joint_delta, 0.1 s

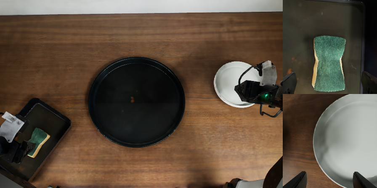R joints -27 91 58 -35 -29 -17, 350 -332 114, 52 27 -81, 1 -95 -31, 53. L joints 55 87 52 -57 26 86, 195 398 86, 34 -28 -90, -50 -86 8, 76. Camera 24 27 901, 37 -1 -93, -2 -100 1

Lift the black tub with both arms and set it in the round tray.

R631411438524534571501 L556464512507504380501
